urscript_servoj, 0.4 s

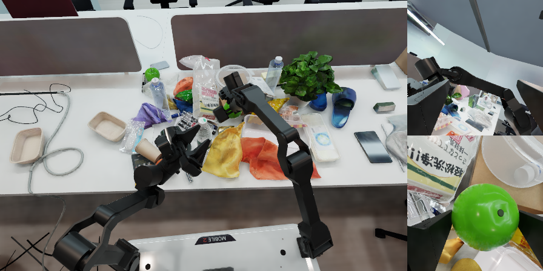R joints 23 134 131 -55 9 -6, 543 -115 124, 53 5 -84, 38 -90 19, 74. L joints -35 85 34 82 23 -40, 285 32 326, 44 -76 48, -88 -25 41, 85. Camera -80 45 876, 55 -3 -83, -8 -100 -2
servoj([0.3935, 2.3436, 2.2792, -0.9612, 0.1625, -0.1087]) # right
rq_move(37) # right
servoj([-0.6045, 1.4800, 0.5910, 1.4272, 0.3931, -0.7043]) # left
rq_move(2) # left

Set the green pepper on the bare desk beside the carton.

servoj([0.4295, 2.4025, 2.2983, -0.9743, 0.2996, -0.0825]) # right
rq_move(57) # right
